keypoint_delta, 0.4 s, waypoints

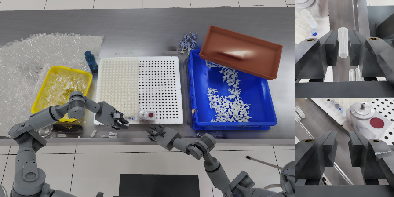R -11 1171 361, -55 67 50, 67 0 74, 17. L -145 1164 383, 51 86 -8, -5 -6 -100, 13. Camera 1271, -2 91 42, 100 2 0

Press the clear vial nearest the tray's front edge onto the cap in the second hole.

R500500500497500497503500503 L467536497587418531583414506
